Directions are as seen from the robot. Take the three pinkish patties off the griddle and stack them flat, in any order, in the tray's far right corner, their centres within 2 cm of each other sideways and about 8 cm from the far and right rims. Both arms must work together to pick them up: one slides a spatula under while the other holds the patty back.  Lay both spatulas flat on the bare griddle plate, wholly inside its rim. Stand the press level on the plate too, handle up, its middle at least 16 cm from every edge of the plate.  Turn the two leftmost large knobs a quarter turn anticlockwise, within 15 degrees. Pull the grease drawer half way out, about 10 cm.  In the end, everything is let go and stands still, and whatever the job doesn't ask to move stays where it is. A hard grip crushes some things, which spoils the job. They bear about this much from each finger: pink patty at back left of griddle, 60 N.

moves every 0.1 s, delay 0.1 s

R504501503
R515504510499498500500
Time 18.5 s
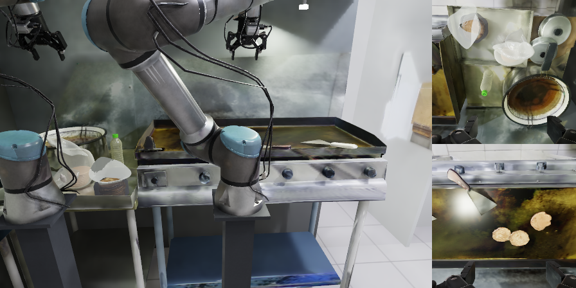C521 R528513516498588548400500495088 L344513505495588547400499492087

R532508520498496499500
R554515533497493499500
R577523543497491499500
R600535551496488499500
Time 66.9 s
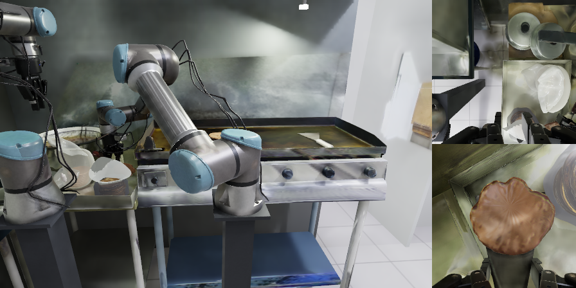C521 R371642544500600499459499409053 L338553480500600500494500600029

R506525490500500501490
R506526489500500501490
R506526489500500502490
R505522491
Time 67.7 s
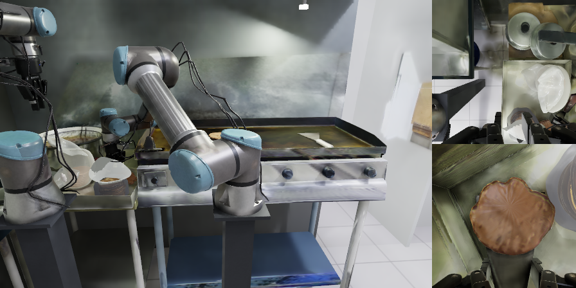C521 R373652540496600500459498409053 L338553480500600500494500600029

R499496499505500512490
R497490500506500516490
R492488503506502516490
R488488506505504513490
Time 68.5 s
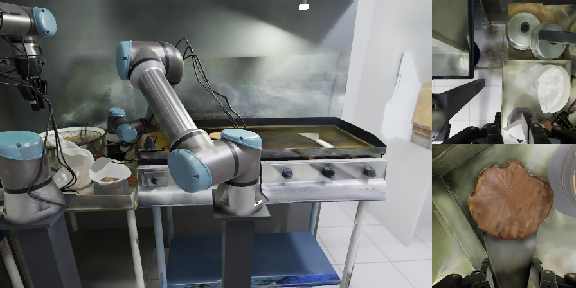C521 R369647543478597509455498411053 L338553480500600500494500600029

R481495510502508505490
R481494510502507504490
R481493510502507504490
R481492510502507504490
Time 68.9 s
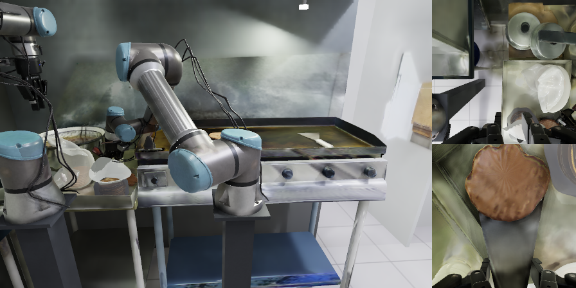C521 R365645546475596512450497413053 L338553480500600500494500600029

R481491510502508504490
R481491510502508504490
R481491510502508504490
R484493508502507503490
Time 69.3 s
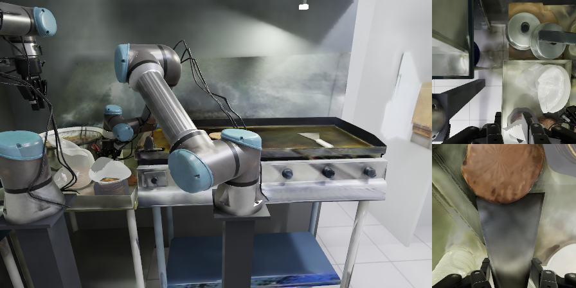C521 R360643548472595515445497417053 L338553480500600500494500600029

R493479503501505501490
R502465497500503499490
R505444495
R506426495
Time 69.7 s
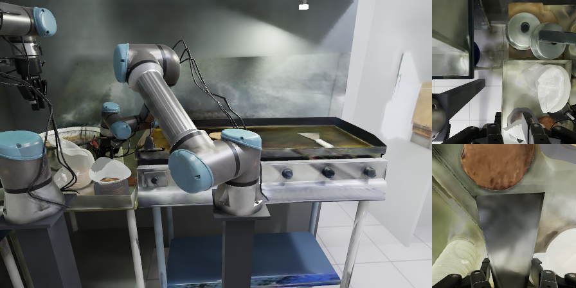C521 R358638550472594518441497420053 L338553480500600500494500600029

R504415495
R503408496
R502429497
R501426498
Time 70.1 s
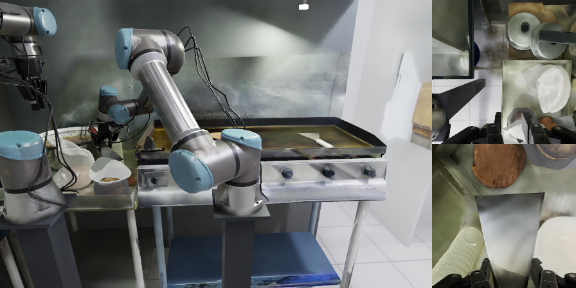C521 R359619549473595517440497420053 L338553480500600500494500600029

R500423498
R500416499
R500408499
R500428499
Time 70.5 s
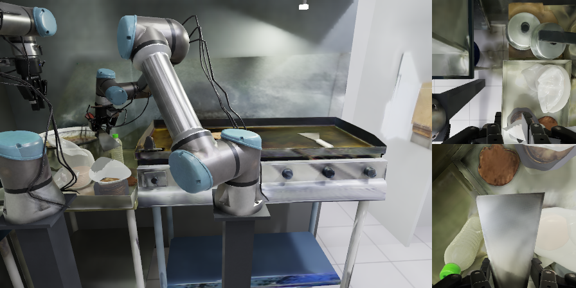C521 R359600549473595517440497420053 L338553480500600500494500600029

R500426499
R500424498
R500416499
R500408499
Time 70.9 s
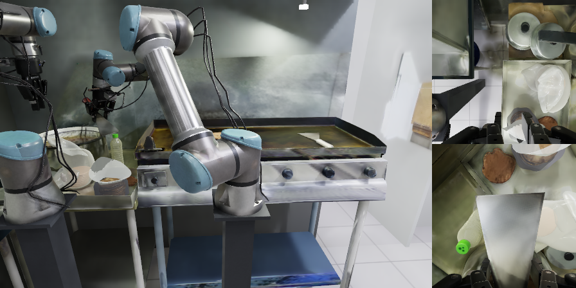C521 R359581549473595517440497420053 L338553480500600500494500600029

R500428499
R500450498
R500472498
R500487499
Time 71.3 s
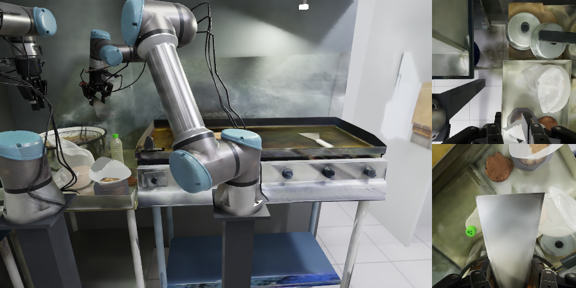C521 R359563549473595517440497420053 L338553480500600500494500600029

R500494499
R500498499
hold
hold
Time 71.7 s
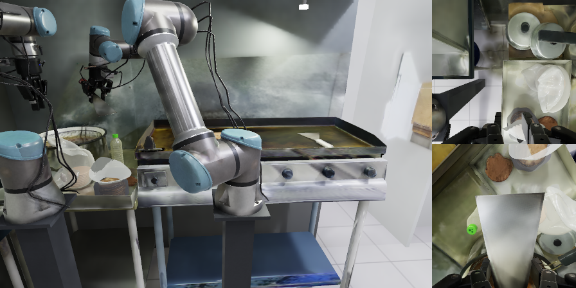C521 R359560549473595517440497420053 L338553480500600500494500600029

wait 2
R506503507500501501490
R524507528500505501490
R553513558501512502490
R590519591503519503490
R580517580502517503490
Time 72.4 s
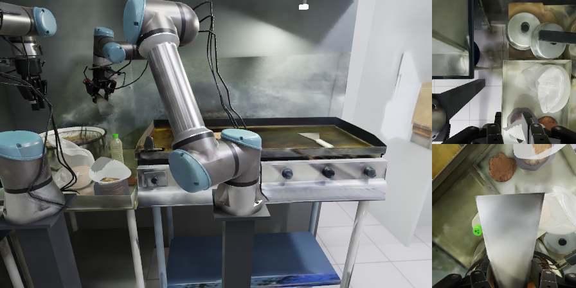C521 R364562555473594519437497422053 L338553480500600500494500600029

R612522600504523504490
R588517575503518503490
R625522592504524504490
R600517569503519503490
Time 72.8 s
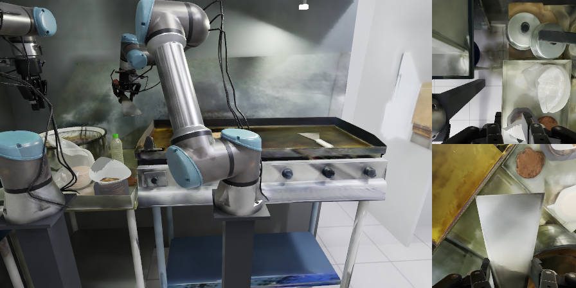C521 R387566576474593526425497434053 L338553480500600500494500600029

R641523584504525503490
R612518563503520503490
R654523572505526503490
R621518553504520502490
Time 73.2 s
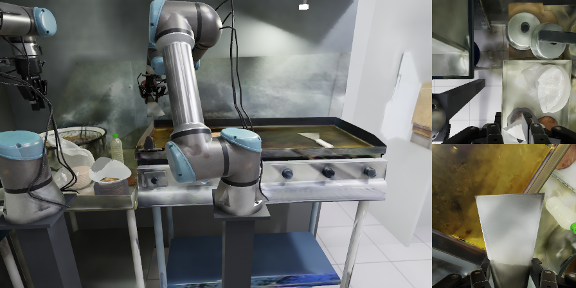C521 R419572597477591534413497450053 L338553480500600500494500600029

R661522556505526503490
R625517540504520502490
R660521539505526502490
R623516527504520502490
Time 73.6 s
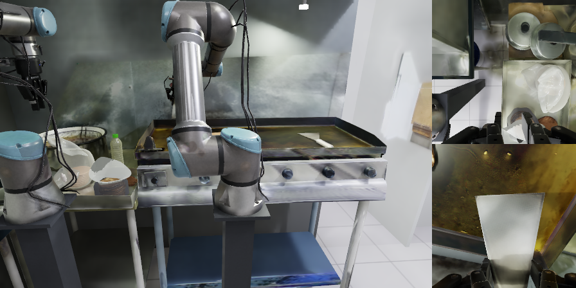C521 R449576608482590540406497465053 L338553480500600500494500600029

R652519523505524502490
R616514514504519501490
R636516508505522501490
R602512504504516501490
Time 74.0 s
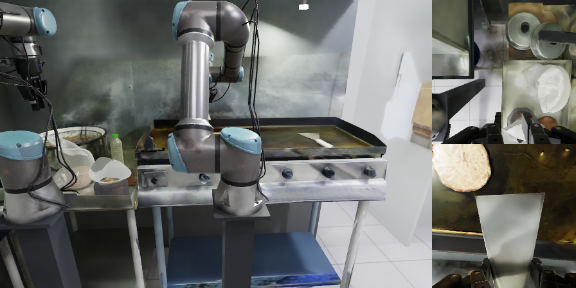C521 R482580614489588546402497483053 L338553480500600500494500600029

R613513499504518501490
R608512495504517501490
R593511493503515501490
R567508494502511500490
